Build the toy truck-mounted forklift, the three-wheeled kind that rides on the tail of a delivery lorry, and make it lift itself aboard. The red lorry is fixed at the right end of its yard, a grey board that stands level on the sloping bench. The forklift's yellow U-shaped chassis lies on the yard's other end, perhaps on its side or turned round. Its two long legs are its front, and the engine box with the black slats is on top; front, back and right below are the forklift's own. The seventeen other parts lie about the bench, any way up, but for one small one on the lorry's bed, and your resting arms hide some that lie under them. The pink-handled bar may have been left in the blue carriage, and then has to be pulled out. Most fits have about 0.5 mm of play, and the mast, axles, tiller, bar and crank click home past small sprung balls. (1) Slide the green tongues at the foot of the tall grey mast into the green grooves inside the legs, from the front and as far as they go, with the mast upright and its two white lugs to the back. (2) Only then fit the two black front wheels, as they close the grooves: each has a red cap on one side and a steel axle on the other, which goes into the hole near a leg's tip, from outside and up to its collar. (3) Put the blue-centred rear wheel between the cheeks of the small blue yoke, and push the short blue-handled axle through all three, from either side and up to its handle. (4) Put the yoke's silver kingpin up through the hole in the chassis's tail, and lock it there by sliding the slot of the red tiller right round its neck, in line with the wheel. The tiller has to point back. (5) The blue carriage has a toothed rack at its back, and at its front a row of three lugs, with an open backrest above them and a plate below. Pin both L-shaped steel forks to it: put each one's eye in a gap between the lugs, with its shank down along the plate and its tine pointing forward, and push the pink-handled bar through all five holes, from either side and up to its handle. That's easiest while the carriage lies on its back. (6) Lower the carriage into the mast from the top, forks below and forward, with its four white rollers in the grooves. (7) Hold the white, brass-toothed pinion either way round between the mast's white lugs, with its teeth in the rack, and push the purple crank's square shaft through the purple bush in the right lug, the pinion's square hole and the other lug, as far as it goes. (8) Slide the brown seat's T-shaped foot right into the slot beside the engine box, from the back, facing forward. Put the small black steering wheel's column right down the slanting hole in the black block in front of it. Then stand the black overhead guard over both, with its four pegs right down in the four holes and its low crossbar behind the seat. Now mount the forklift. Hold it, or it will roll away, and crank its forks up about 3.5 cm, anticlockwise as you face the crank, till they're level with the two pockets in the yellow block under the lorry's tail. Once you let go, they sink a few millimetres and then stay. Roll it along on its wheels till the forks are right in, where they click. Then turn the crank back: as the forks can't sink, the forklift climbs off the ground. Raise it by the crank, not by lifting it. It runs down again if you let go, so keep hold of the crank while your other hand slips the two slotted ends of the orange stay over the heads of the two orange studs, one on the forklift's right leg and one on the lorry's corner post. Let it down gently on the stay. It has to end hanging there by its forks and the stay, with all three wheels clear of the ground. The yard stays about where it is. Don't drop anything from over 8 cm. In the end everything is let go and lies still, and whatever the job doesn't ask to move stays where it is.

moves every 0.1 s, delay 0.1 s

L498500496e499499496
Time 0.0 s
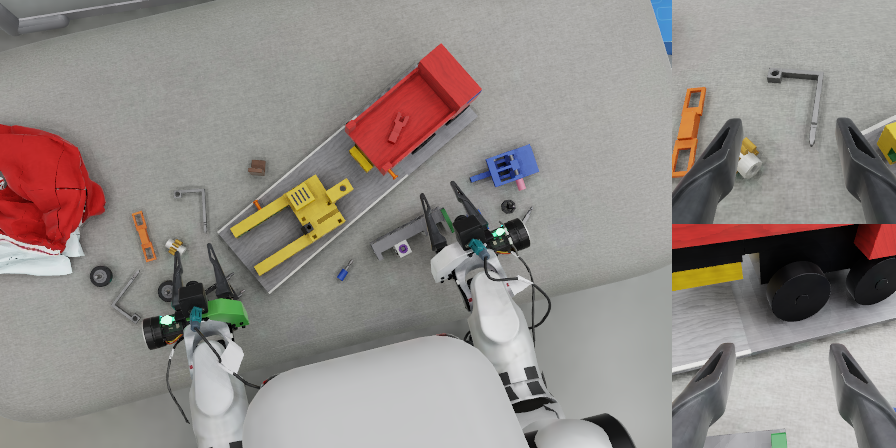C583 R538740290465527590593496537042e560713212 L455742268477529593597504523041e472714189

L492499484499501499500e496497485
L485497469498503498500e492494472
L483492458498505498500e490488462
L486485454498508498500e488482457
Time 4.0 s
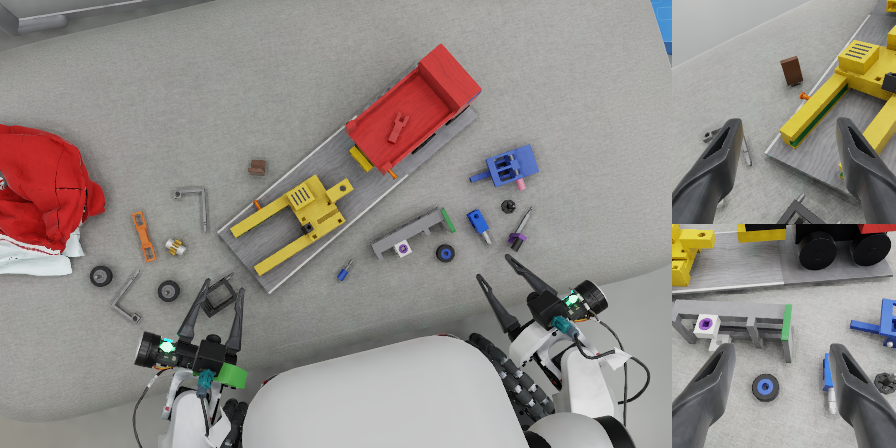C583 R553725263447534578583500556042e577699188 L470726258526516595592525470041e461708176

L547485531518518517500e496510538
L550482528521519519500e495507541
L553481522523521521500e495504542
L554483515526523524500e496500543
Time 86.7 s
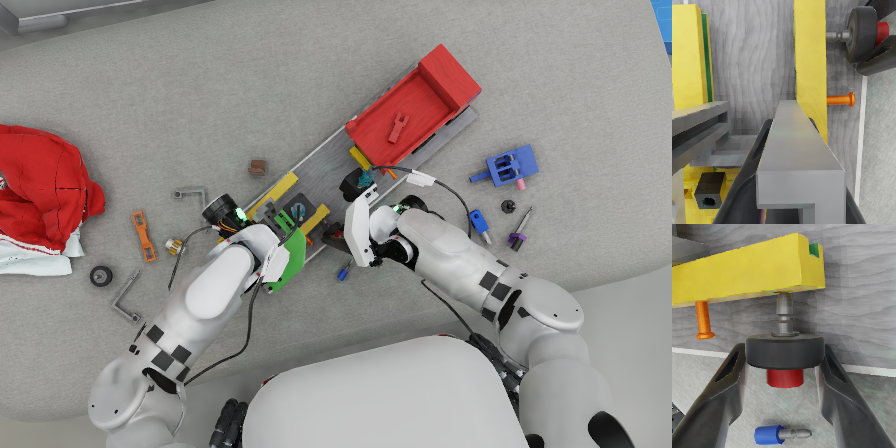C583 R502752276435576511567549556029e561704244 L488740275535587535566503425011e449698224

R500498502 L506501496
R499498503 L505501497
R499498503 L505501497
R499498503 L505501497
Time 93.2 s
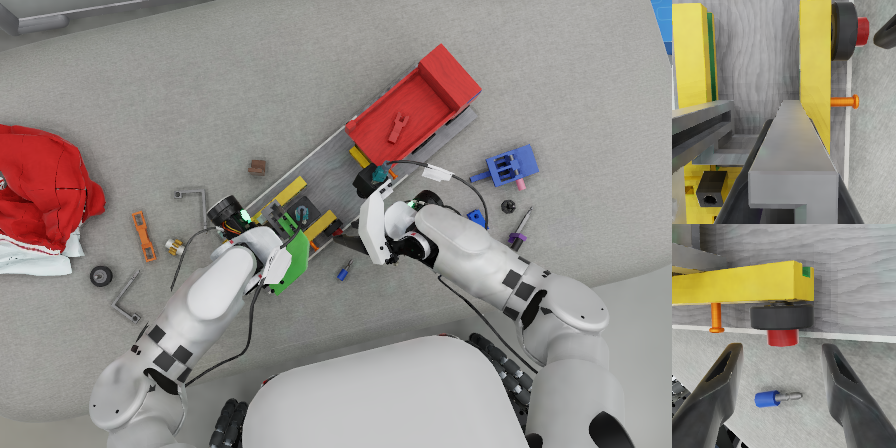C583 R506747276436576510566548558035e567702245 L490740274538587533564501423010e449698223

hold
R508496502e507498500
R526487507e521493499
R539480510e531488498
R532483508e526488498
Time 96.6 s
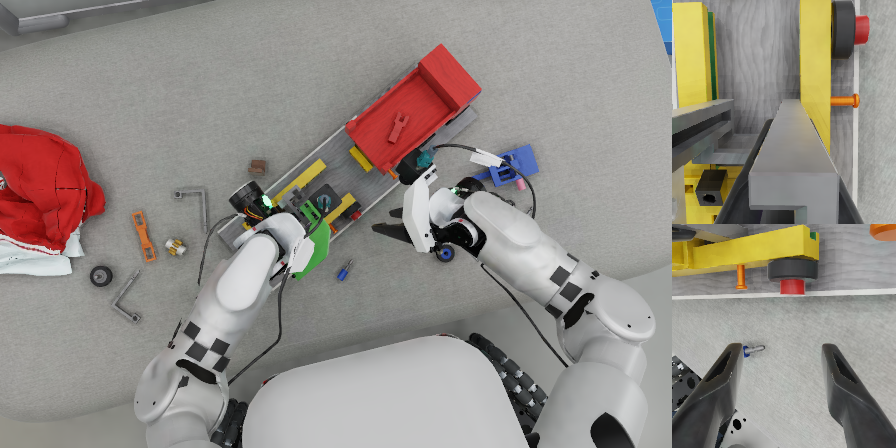C583 R519740280436576509566549557035e577698244 L496742280539584537564505423010e459703224

hold
hold
L500500500500500500518
L500500500500500500518
L500500500500500500514
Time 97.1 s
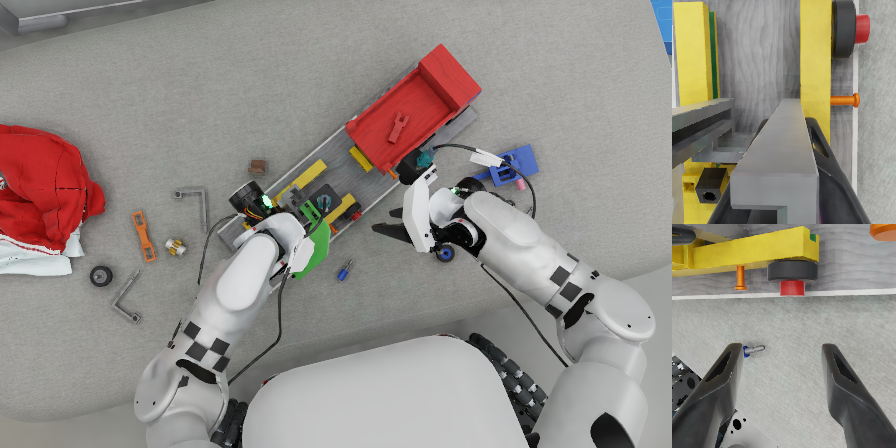C583 R519740280436576509566549557035e577698244 L496742280538585537563505423019e459703224

hold
hold
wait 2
L499497499
L497494498
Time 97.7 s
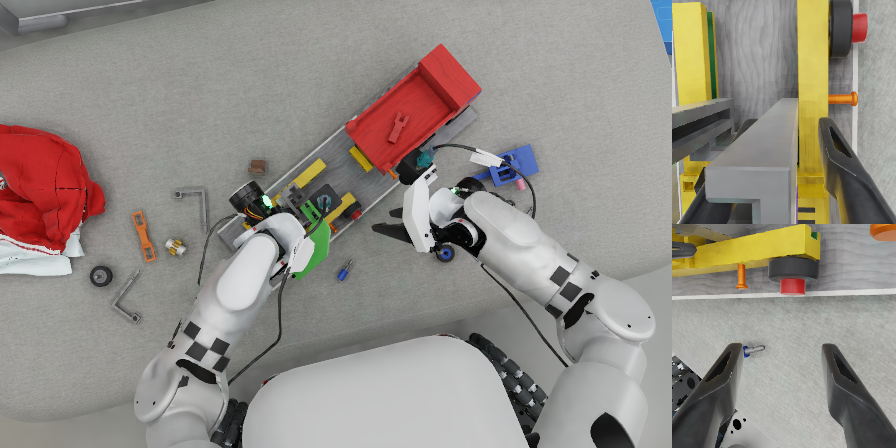C583 R519740280436576509566549557035e577698244 L496741280539585537563505423027e459703224

L494488495
L492485492
L495491495
L499499498
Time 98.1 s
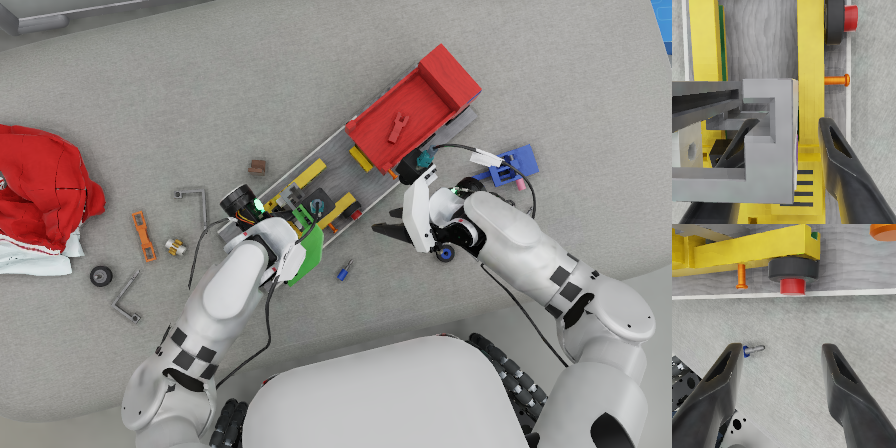C583 R519740280436576509566549557035e577698244 L494736278538584537563505423027e456703223

hold
hold
L493500495e494501494
L480499485e483501484
L477499483e480500481
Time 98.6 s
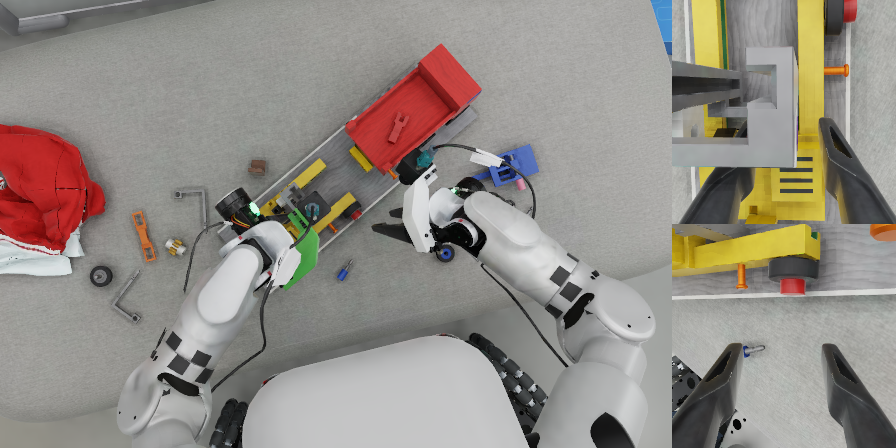C583 R519740280436576509566549557035e577698244 L491736276539584537563505423027e454703221

L488501490e490500490
L498501497
hold
hold
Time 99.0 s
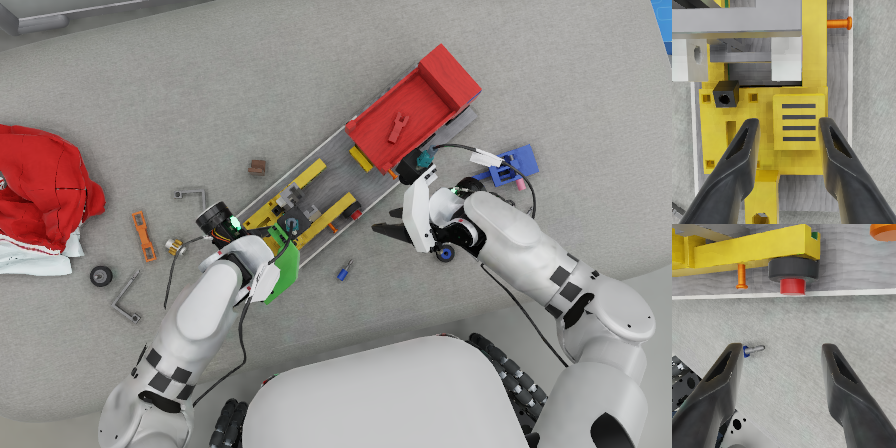C583 R519740280436576509566549557035e577698244 L487736273538585537563505423027e450703217

hold
L496501501500497499500e499501498
L485504503499489497500e498502493
L469507505497479494500e496503487
L453511503496470493500e494504482
L439515499497463493500e492504477
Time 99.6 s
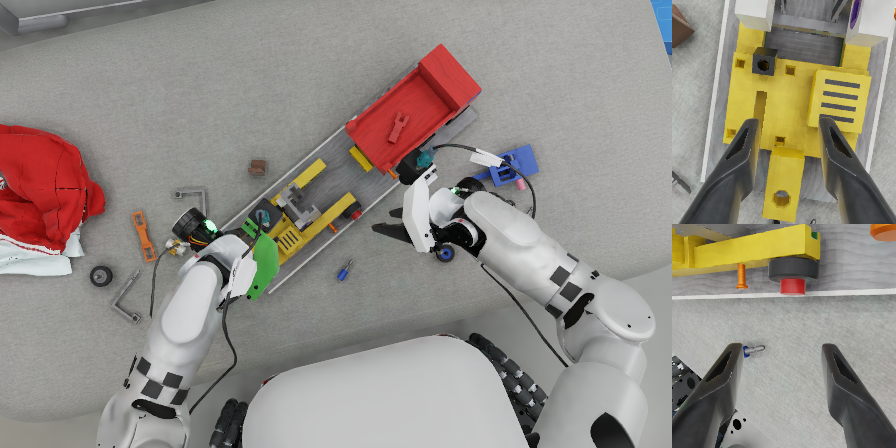C583 R519740280436576509566549557035e577698244 L478738274535583543579499439027e449704213

L428518492497459494500e492503474
L420518483497458496500e492501473
L419515475497459499500e493499473
L423512468498462502500e493498475
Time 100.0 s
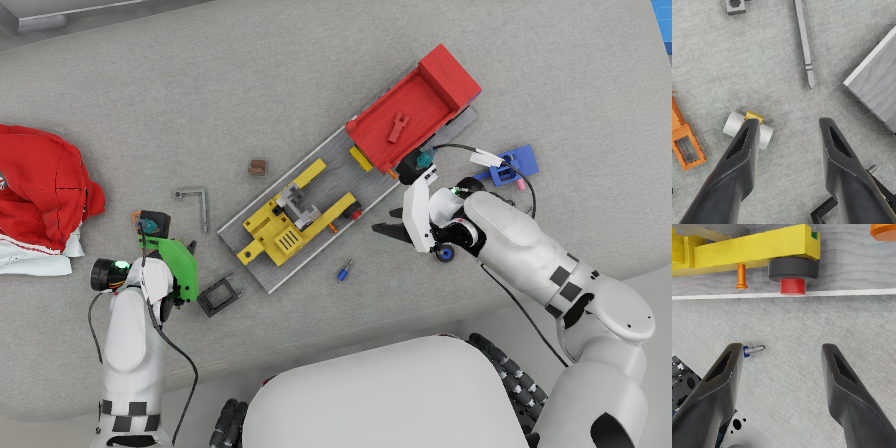C583 R519740280436576509566549557035e577698244 L447744270510583555599491495027e445705203

L434508467499468503500e494497478
L450505470498476503500e496497484
L470502481499485502500e498498491
L488501492500494501500e499499496
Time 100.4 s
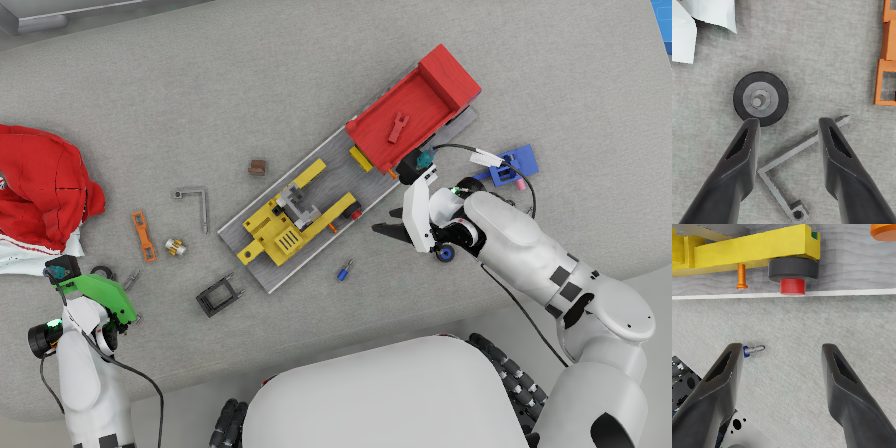C583 R519740280436576509566549557035e577698244 L421747257483584552592495539027e443704195

L497500498
hold
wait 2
L499507500e501501503
L500519500e504503507
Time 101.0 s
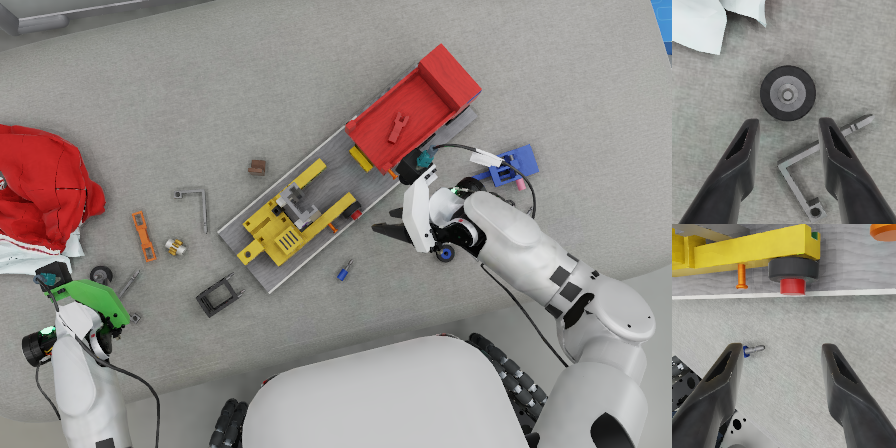C583 R519740280436576509566549557035e577698244 L420748257482584551592495540027e443704194

L502520502e505504509
L502510502e503502505
L501501502
hold
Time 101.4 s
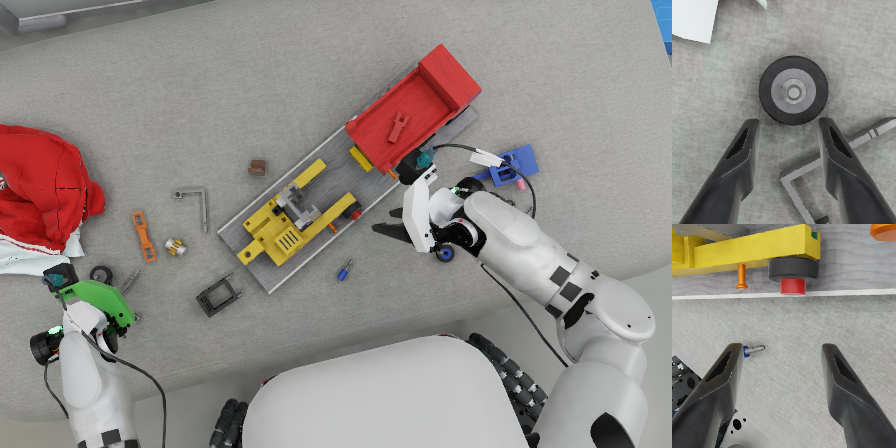C583 R519740280436576509566549557035e577698244 L420753257482584551592496540027e444705196

hold
hold
L500501502500500500514
L500502502500500500514
L501503502501499500508
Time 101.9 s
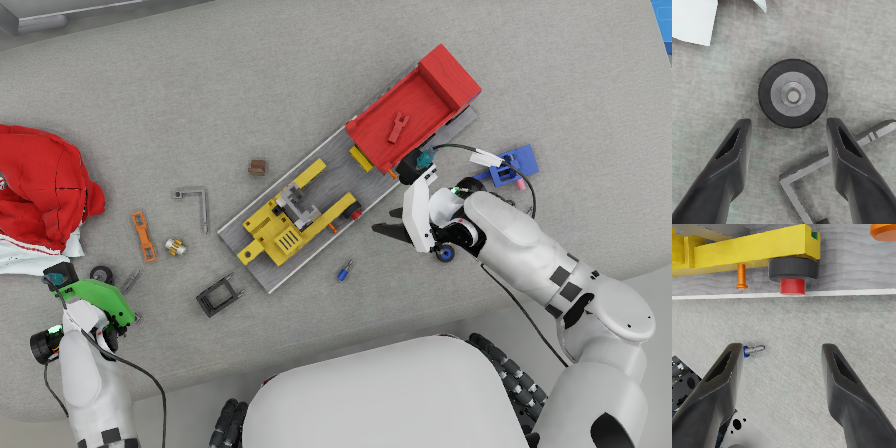C583 R519740280436576509566549557035e577698244 L420754257482584551592496540037e444705197

L501502502
L500502502
L499502502
L500503502
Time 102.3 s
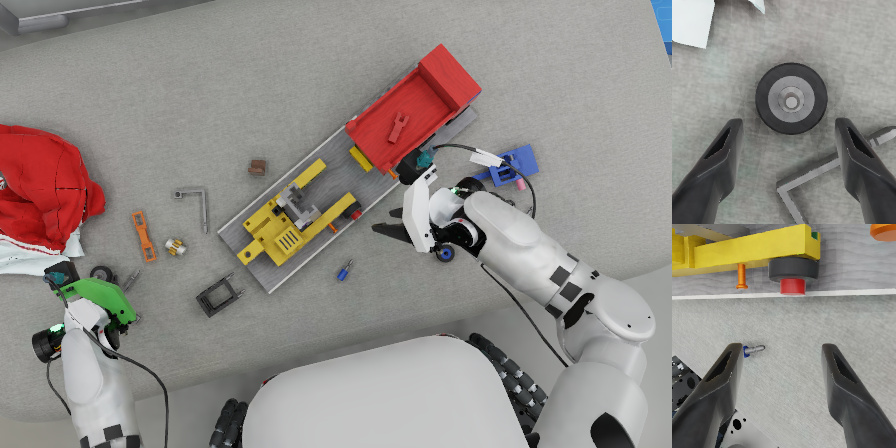C583 R519740280436576509566549557035e577698244 L420755258481584552591495541041e445705198

L500503502
L500502502
L500502502
L500503502
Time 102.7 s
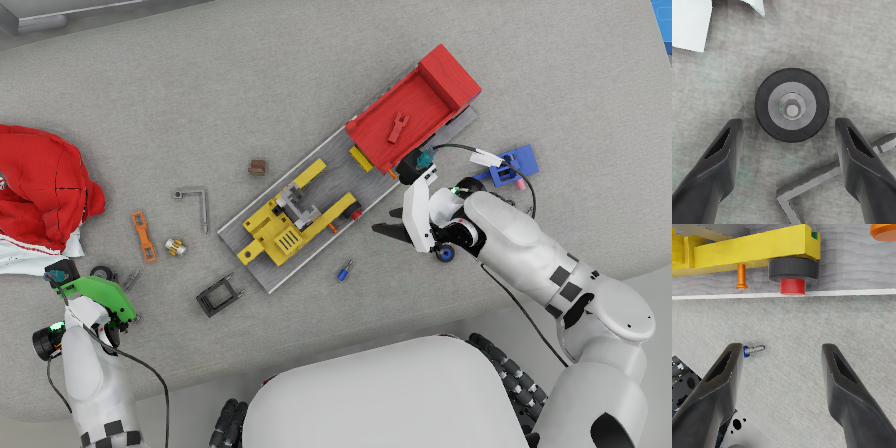C583 R519740280436576509566549557035e577698244 L420756258481584552591495541041e445705199

L500503502
L500502502
L500502502
L500503502
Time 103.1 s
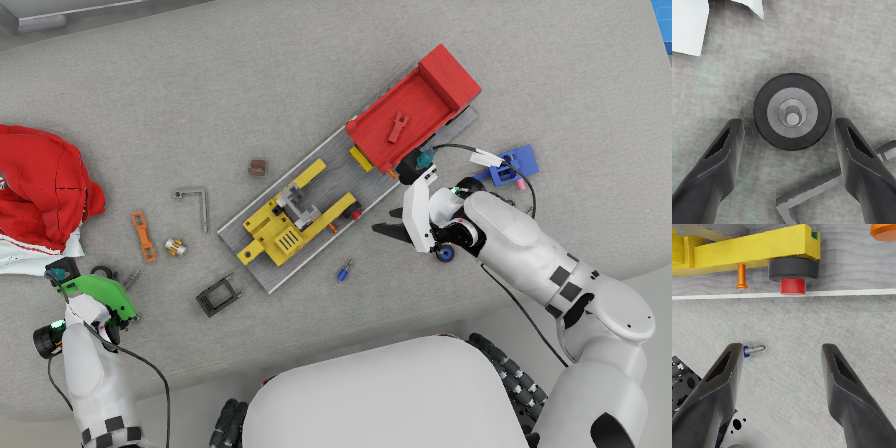C583 R519740280436576509566549557035e577698244 L419757259481584552591495541041e445705200

L500503502
L500501502
L500501502
L500503502
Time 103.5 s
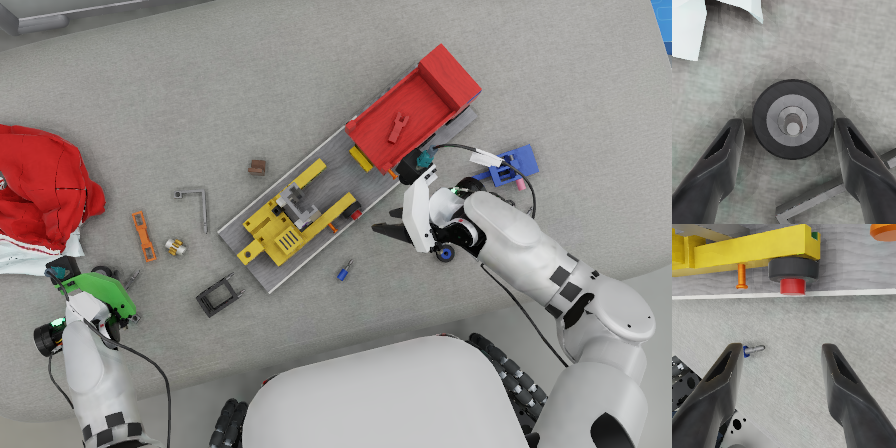C583 R519740280436576509566549557035e577698244 L419757259481584552591495541041e445705202

L501503502
L501501502
L500502502
L500503502
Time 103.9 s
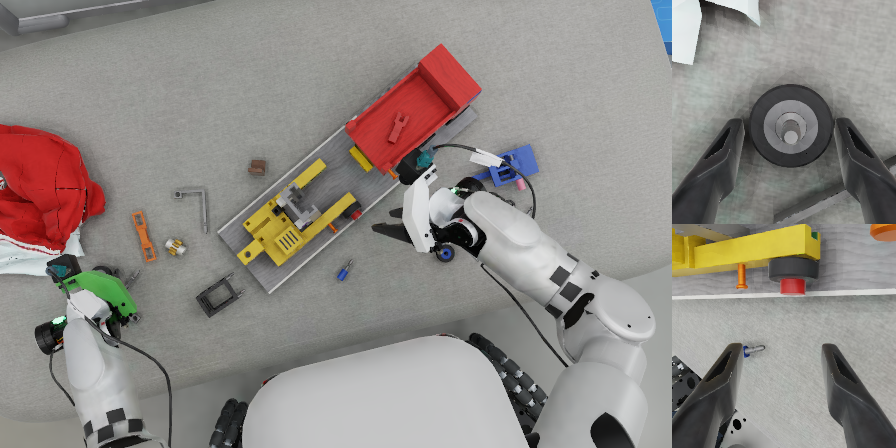C583 R519740280436576509566549557035e577698244 L419758260481584552591495541041e446705203

L500502502
hold
hold
hold
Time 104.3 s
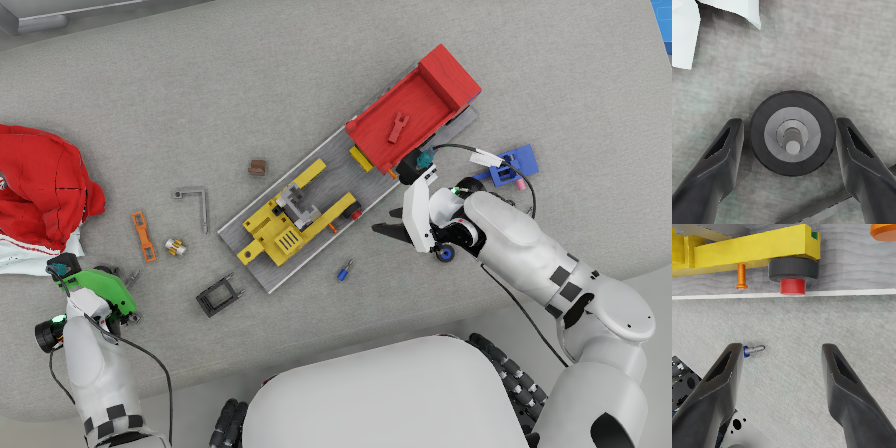C583 R519740280436576509566549557035e577698244 L419759260481584552591495541041e446705204

hold
hold
L500500500500500499460
L500500500500500499460
L500500500500500500472
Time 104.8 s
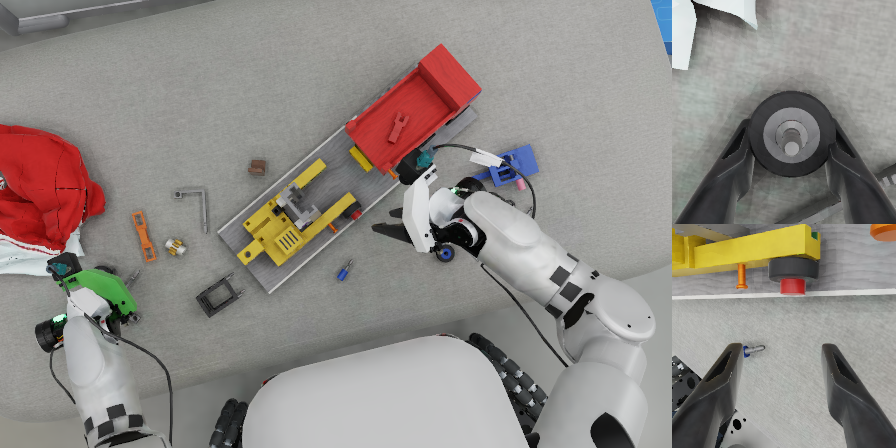C583 R519740280436576509566549557035e577698244 L419759260482584552591495541029e446705204

L500500500500500500472
L500500500500500500472
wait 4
L500493500
L500487500
L499481498
L499476498
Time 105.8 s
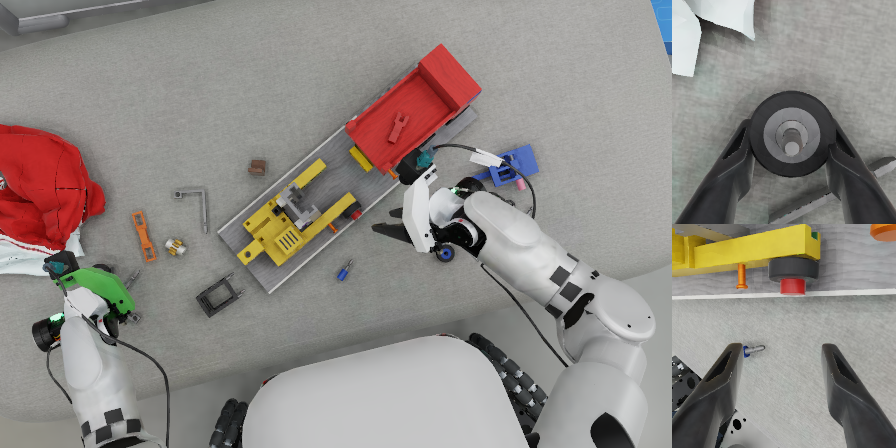C583 R519740280436576509566549557035e577698244 L419755261482583552591494540029e445705202

L499478498
L499482498
L499491498
L499498499
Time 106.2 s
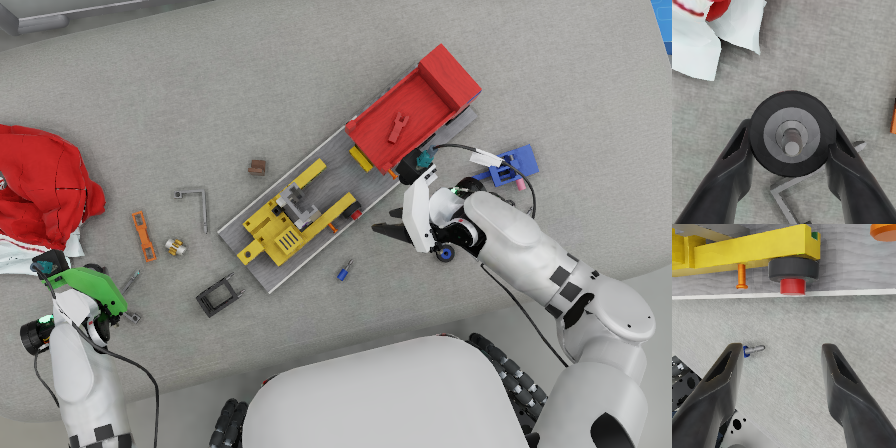C583 R519740280436576509566549557035e577698244 L419746261482583552591495540029e443703198

hold
hold
R500487500500500500506
R499473500500500500506
R500467502
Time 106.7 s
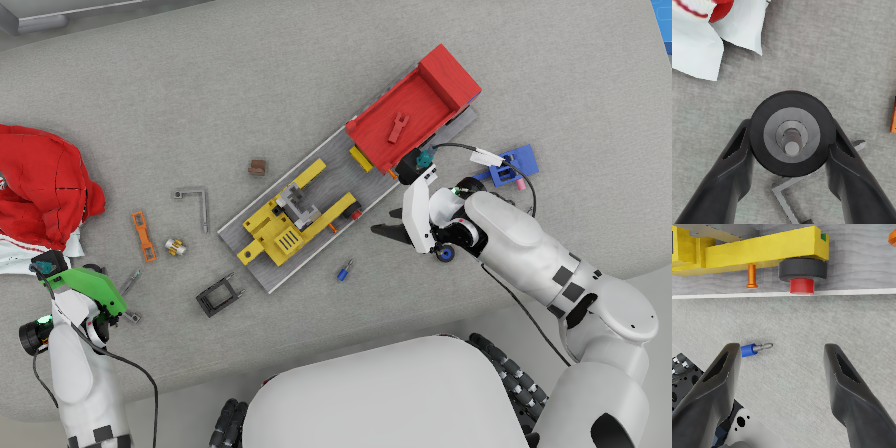C583 R519736279436576509566549557038e578697245 L419746261482583552591495541029e443703198

R500467502
R500481502
R501495501
hold
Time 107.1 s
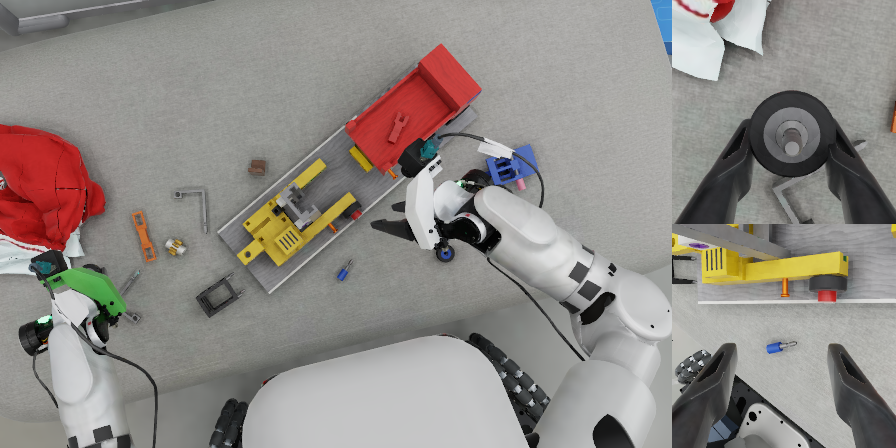C583 R518726280436576509566549558040e580694246 L419746261482583552591495541029e443703198

hold
R500500502502500500500e500500501
R497498506506499500500e499498503
R493495512513497500500e497496506
R489491518519496501500e495495509
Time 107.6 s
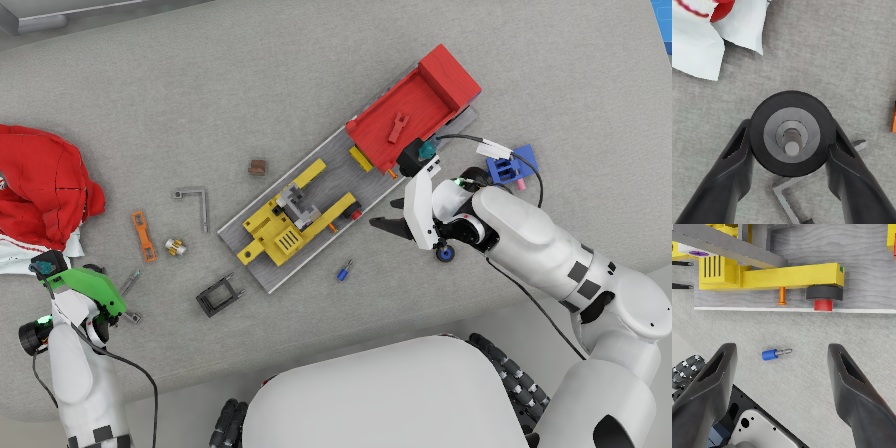C583 R517725282435575514565544562040e580693247 L419746261482584552591495541029e443703198

R485486520523494502500e494493511
R481482521527491503500e493491512
R478477519531488504500e492489513
R476473515533485505500e492486514
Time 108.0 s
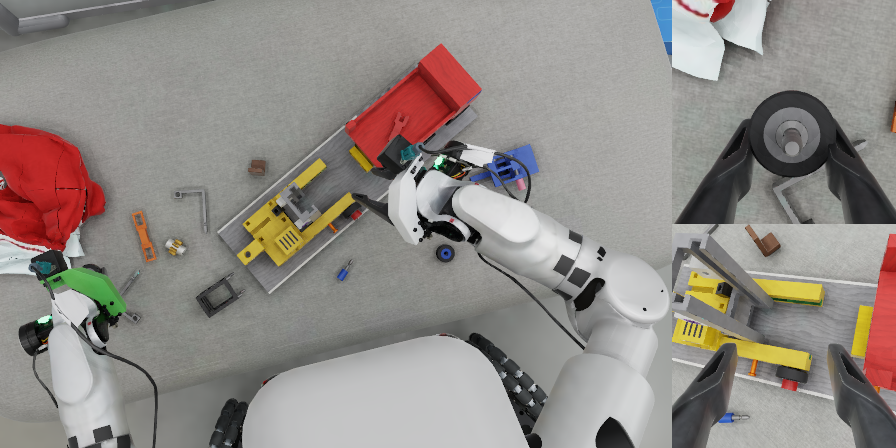C583 R509717291429561535553515583040e577689253 L419746261482584552591495541029e443703198

R475470510533482505500e492484514
R474469503533479504500e491483514
R475471496532476504500e491482513
R478475489530474503500e492480512
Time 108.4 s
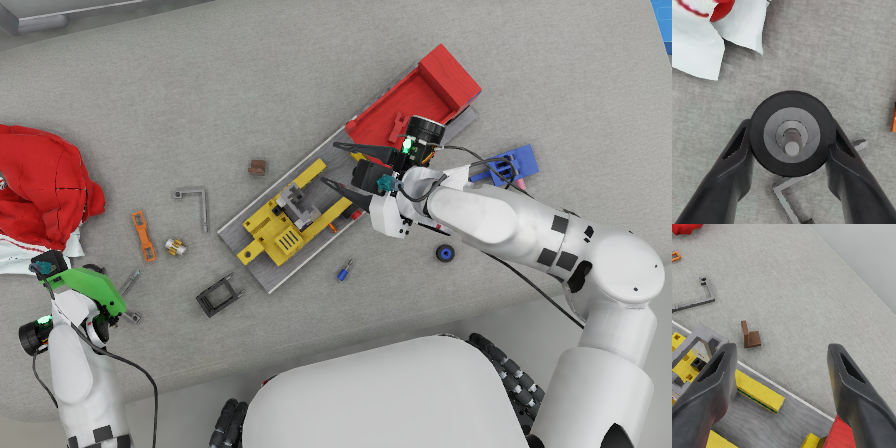C583 R500706293415539536530478593040e574684258 L419746261482584552591495541029e443703198

R483480484527473500500e493480511
R487485481524473498500e493480509
R492490480520473497500e494480508
R498495480517475496500e495481506
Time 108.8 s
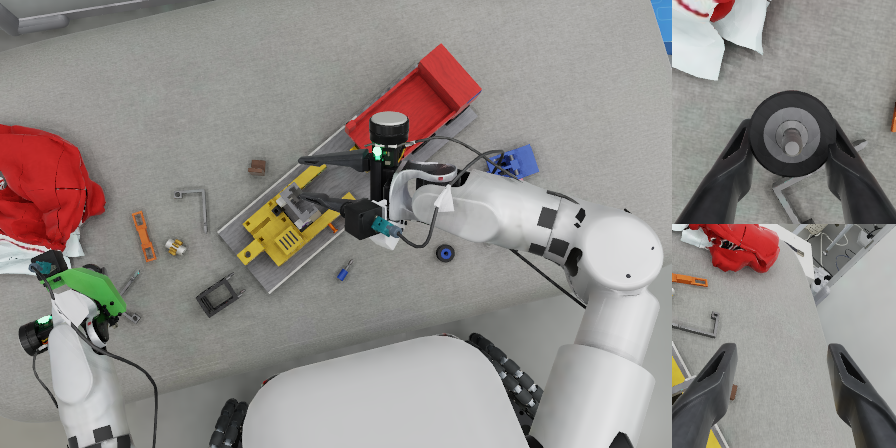C583 R493698285405529511493443582040e571676262 L419746261482584552591495541029e443703198

R502498483514478495500e496483505
R505501486511481494500e496485504
R506502490508485494500e497487503
R505502493505489495500e497491502
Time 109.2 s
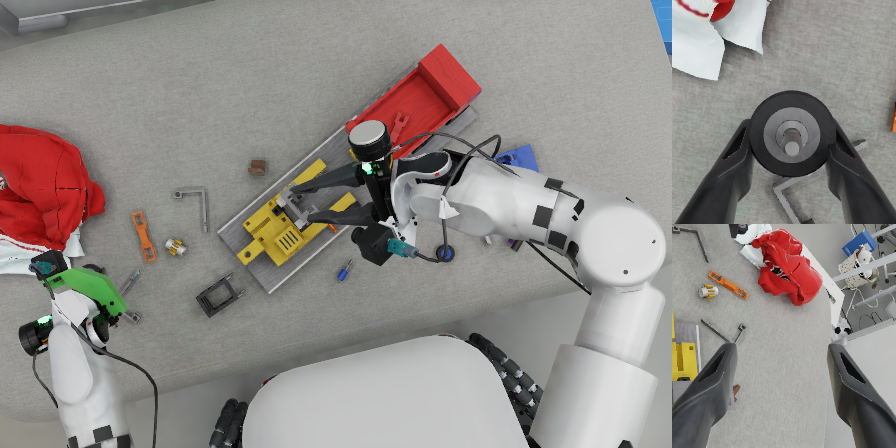C583 R494698278408536487465431563040e569669264 L419746261482584552591495541029e443703198

R503501497503494497500e498495501
Re499498500
hold
hold
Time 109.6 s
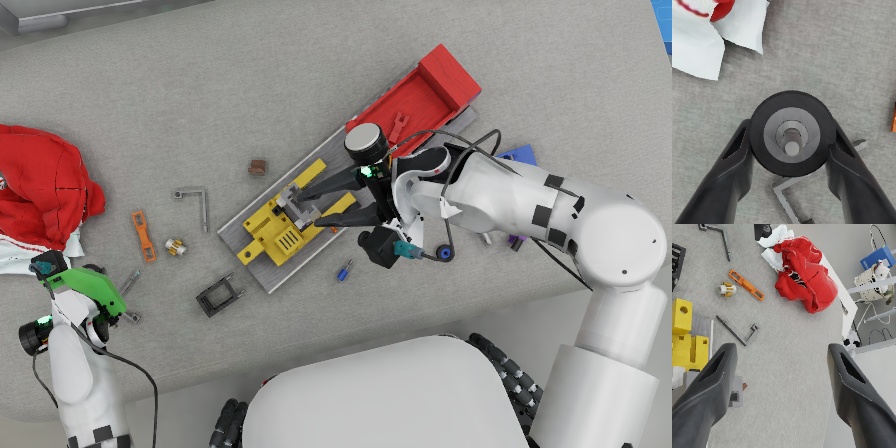C583 R495698277410540482457430558040e569667264 L419746261482584552591495541029e443703198

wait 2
L505500503501501500490e501501500
L520497513506505501490e505504501
L541492526513510502490e511508501
L561485533519514502490e516511501
L578474535525516500490e520512501
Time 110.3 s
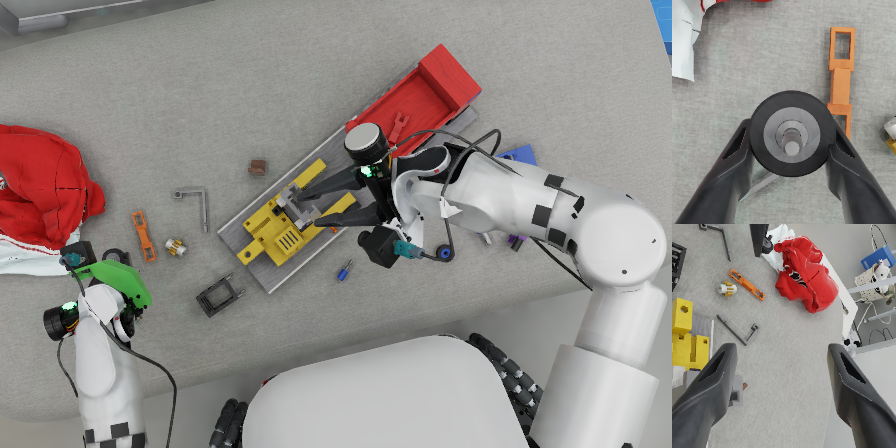C583 R495698277410540482457430558040e569667264 L431744268486575564595492530029e446705198

L588462531530516497490e522512501
L590449523533515493490e524512501
L585439512533513490490e524510501
L574435502532510488490e523508501
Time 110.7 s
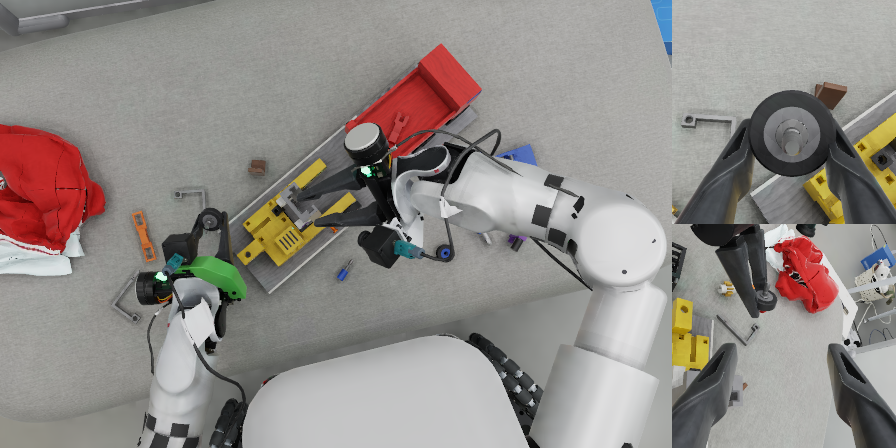C583 R495698277410540482457430557040e569667264 L472722280509534594597478499029e456711198

L558438494528507488490e520506500
L539450491521504489490e516504500
L521469493513502493490e509502500
L508488497505501497490e504501500
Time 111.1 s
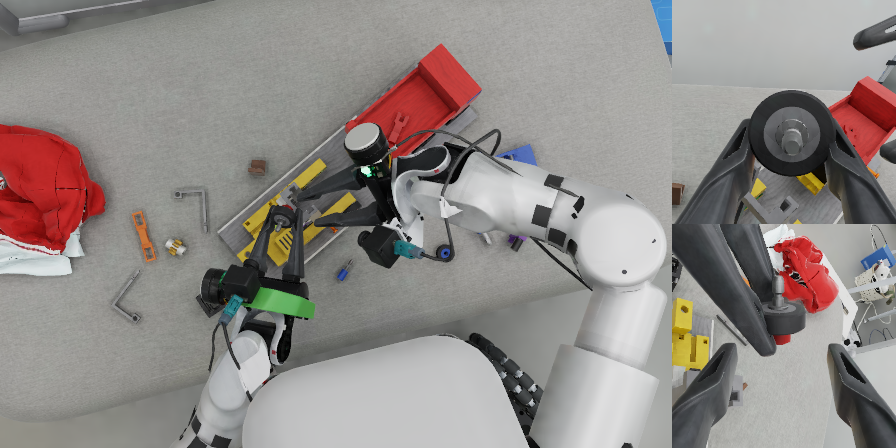C583 R495698277410540482457430557040e569667264 L489703277518503598593467484029e462713198

L502497500
hold
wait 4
R499501500
R498501500
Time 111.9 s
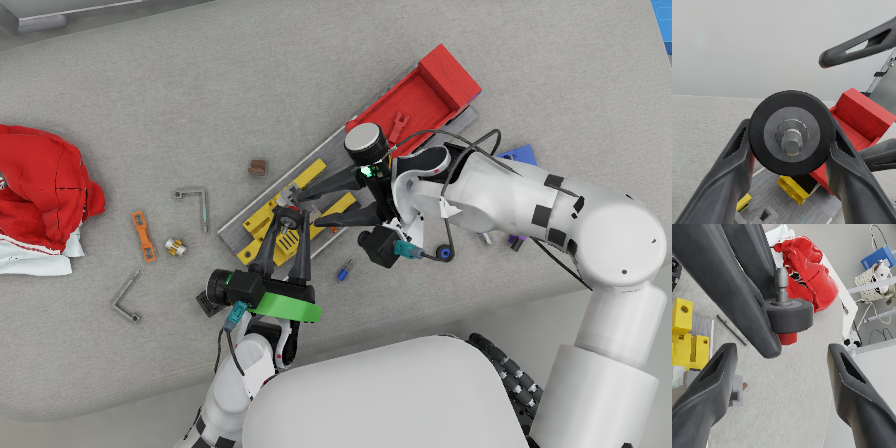C583 R495698277410540482457430557040e569667264 L490701277519500598592466482029e463713198

R497502500
R497502500
R497502500
R497502500
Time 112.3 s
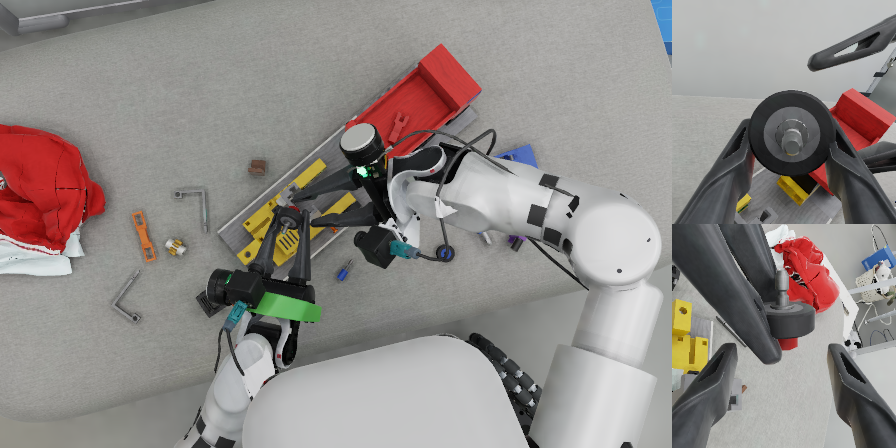C583 R494699277410540481457430557040e568667264 L490701277519500598592466482029e463713198

R497502500
R498501500
R497501499
R497502499
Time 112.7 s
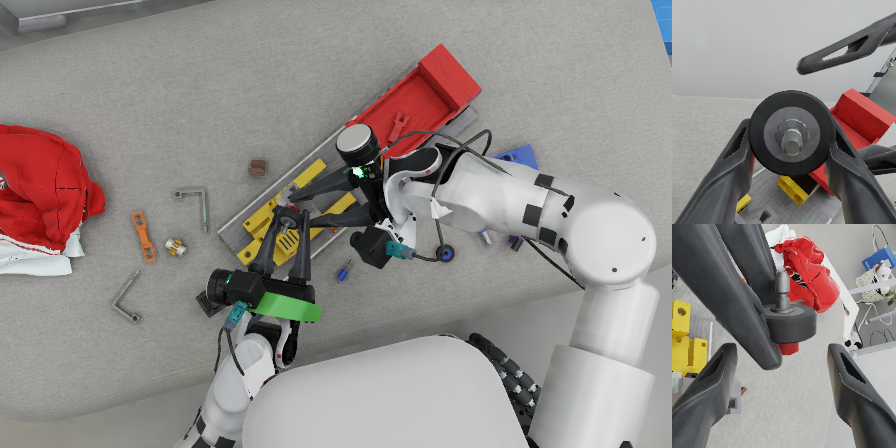C583 R493699277410540482457430557040e567667264 L490701277519500598592466482029e463713198

R497502499
R497501500
R497501500
R497501500
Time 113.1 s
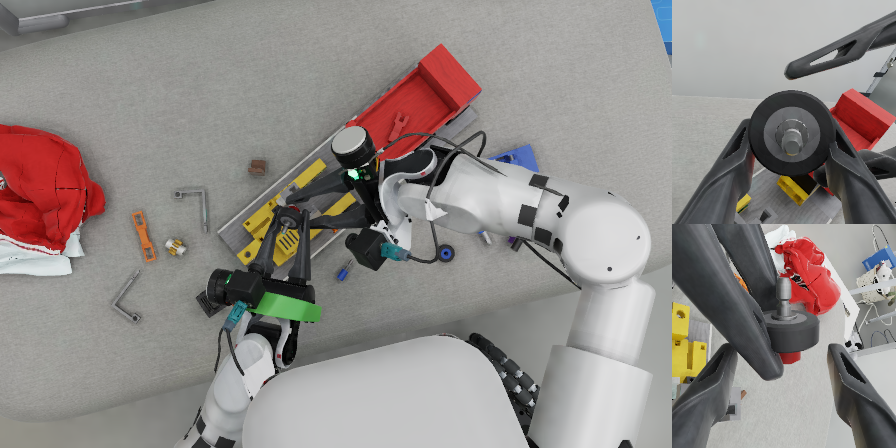C583 R492700276410540481457430557040e566668265 L490701277519500598592466482029e463713198

R497501500
R497501500
R497501500
R497501500
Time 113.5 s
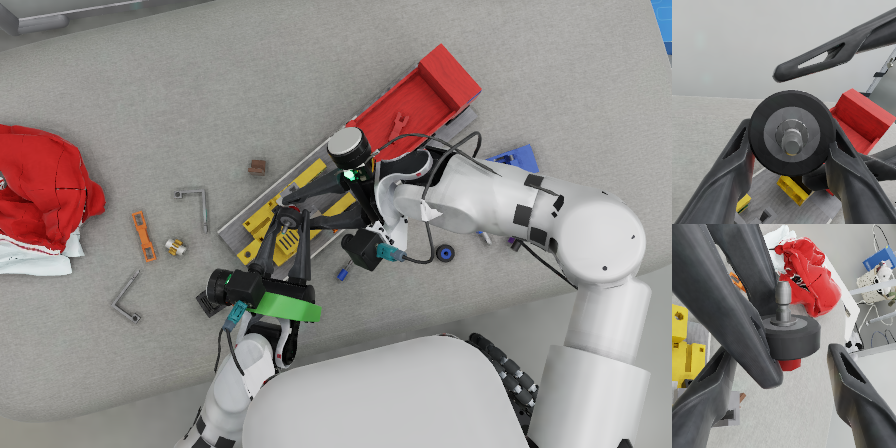C583 R491701276410540481457430557040e565668265 L490701277519500598592466482029e463713198

R497501500
R497501500
R497501500
R498501500
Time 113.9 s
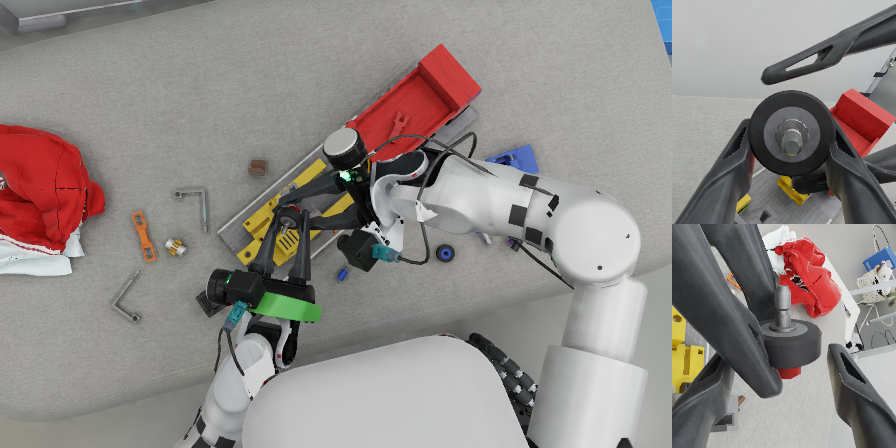C583 R490701276410540481457430557040e564669265 L490701277519500598592466482029e463713198

R498501500
R497501500
R497501499
hold
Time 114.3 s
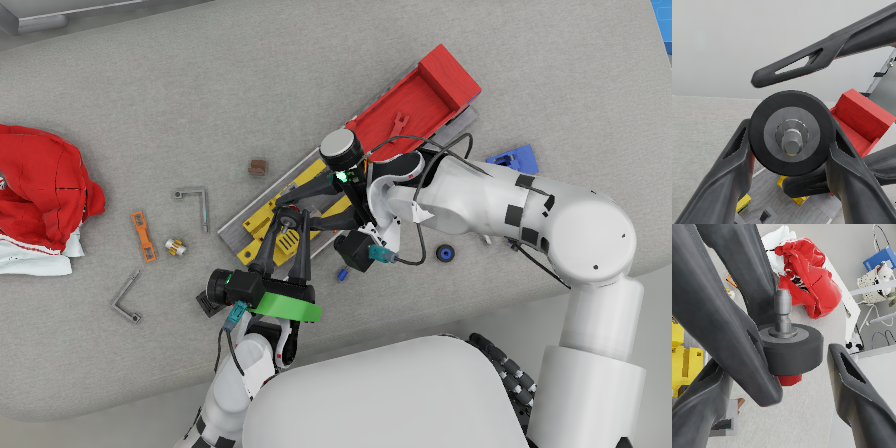C583 R489702276410540482457430557040e563669265 L490701277519500598592466482029e463713198

hold
hold
hold
R500500500500500500460
R500500500500500500460
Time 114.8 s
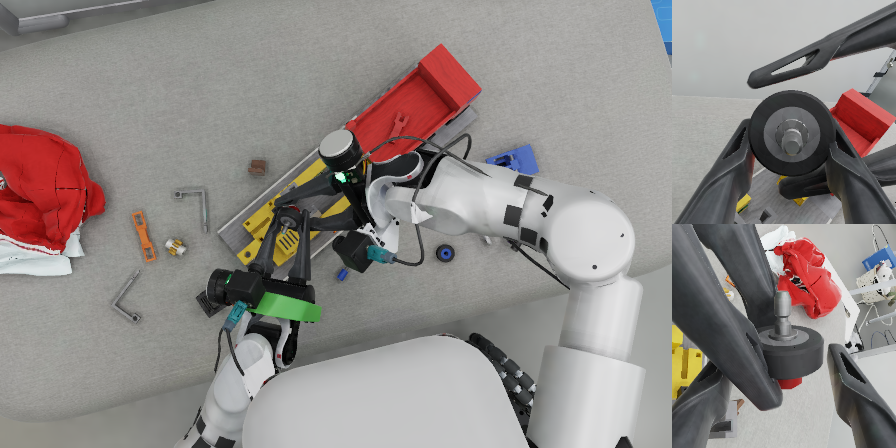C583 R489702276410540482457430557035e563669265 L490701277519500598592466482029e463713198

R500499500500500500471
R500500500500500500471
R500500500500500500471
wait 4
L500500500500500500514
L500500500500500500513
L500500500500500500511
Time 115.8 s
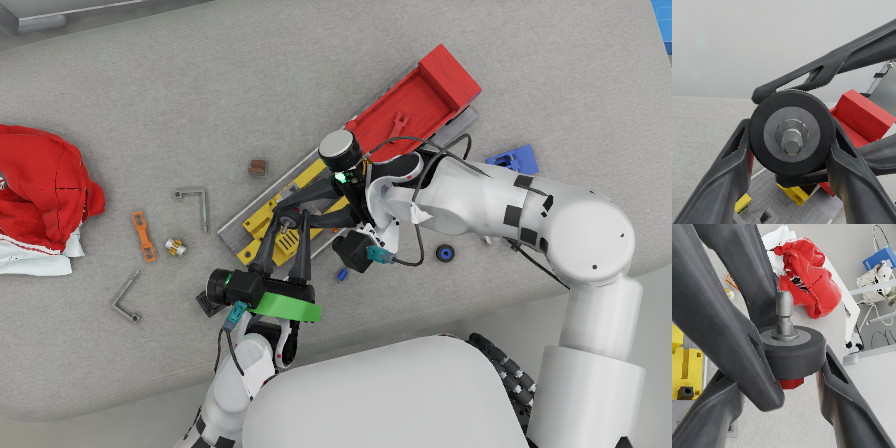C583 R489702276410540482457430557029e563669265 L490701277519500598592466482035e463713199

hold
hold
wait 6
L498500493e498500493
L496500482e495499482
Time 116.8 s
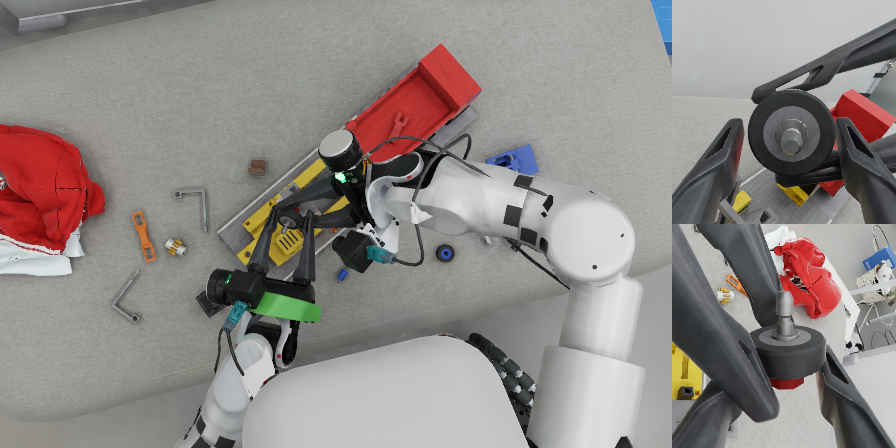C583 R489702276410540482457430557029e563669265 L490701277519500598592466482041e463713198

L495501479e494498479
L497501489e497499489
L499501497
hold
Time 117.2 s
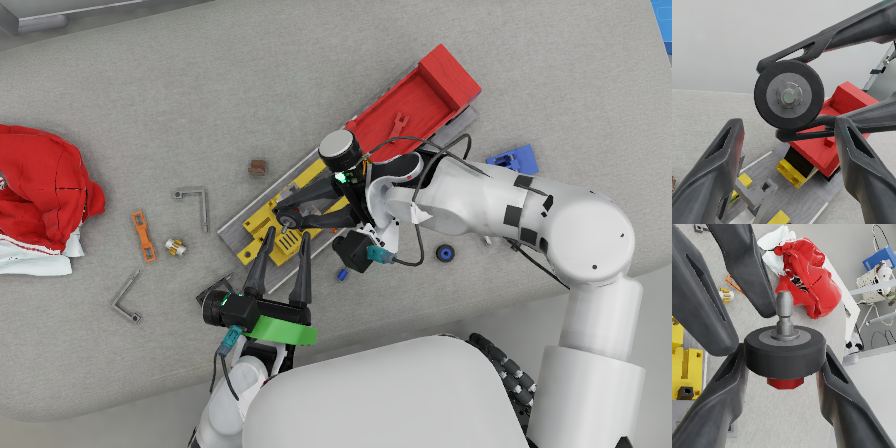C583 R489702276410540482457430557029e563669265 L489701271519500598592466482041e461712192

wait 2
L498501494e499499493
L495501480e495496479
L494501471e493492469
L496501476e494492474
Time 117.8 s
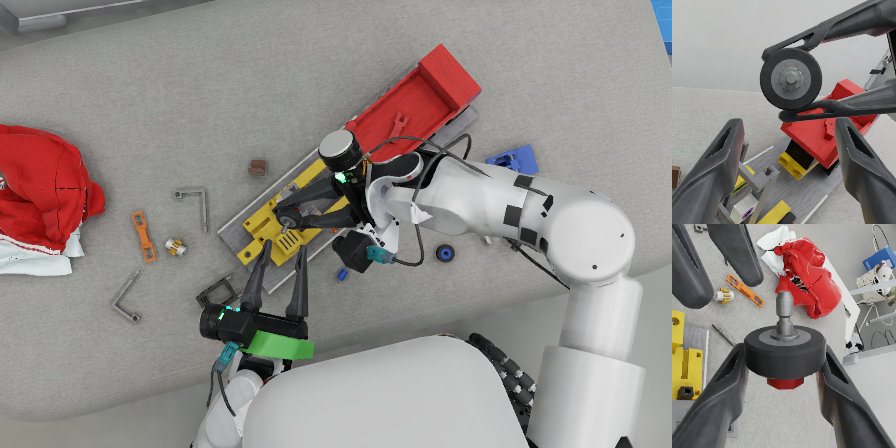C583 R489702276410540482457430557029e563669265 L488701266519499598592466482041e460711188

L498501489e497496488
L499500497
hold
hold
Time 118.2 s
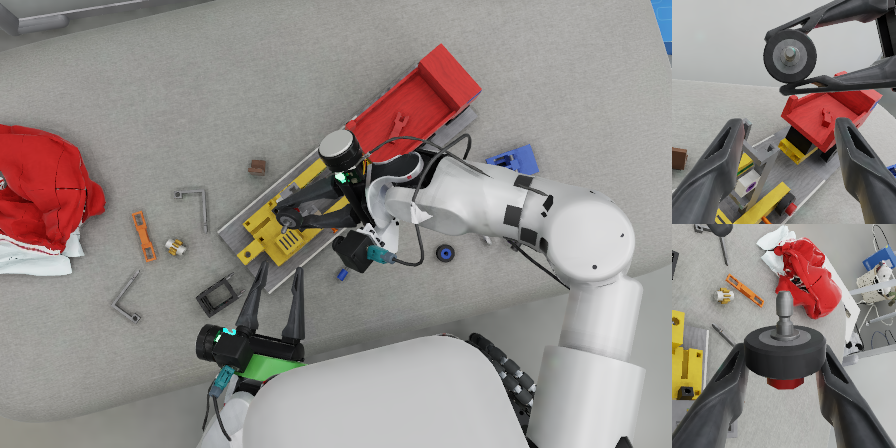C583 R489702276410540482457430557029e563669265 L487701261519500598592466482041e459710182

hold
L501502501500501501500e499500501
L507507503500505503500e497501505
L514514506500510506500e494501511
L518521508500514508500e492501516
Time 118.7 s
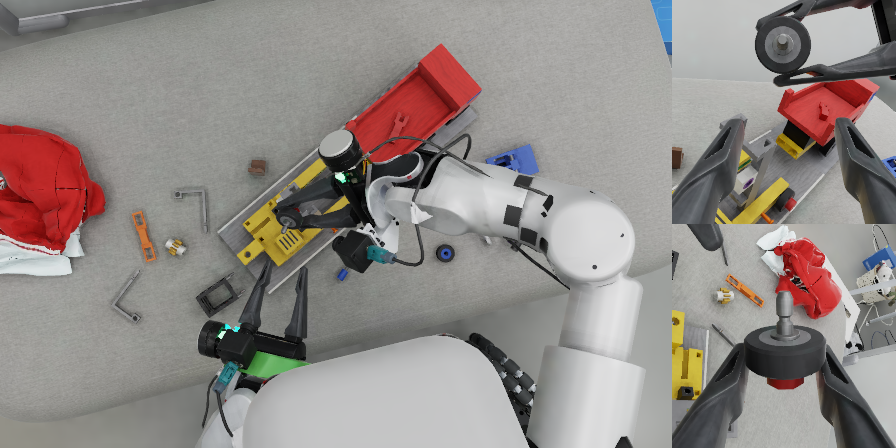C583 R489702276410540482457430557029e563669265 L489703262524501597592469477041e458710184

L520527508499517510500e490500519
L519532508498519512500e488499523
L515536507497520513500e487497525
L508539507496520514500e487495526
